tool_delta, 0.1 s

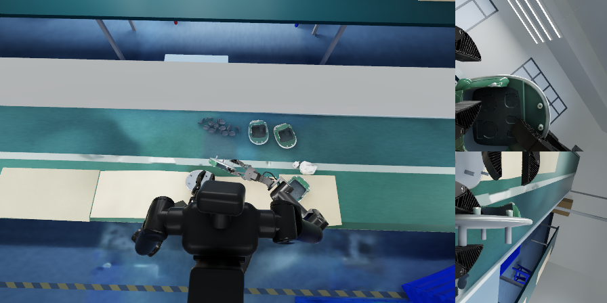R 18 1261 378, -88 15 45, 40 -29 87, 35. L -110 1274 326, 40 -28 87, 77 63 -15, 50. Camera 1506, 0 94 34, 100 0 0

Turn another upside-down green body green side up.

R502499500501501500465 L501501500500500500499
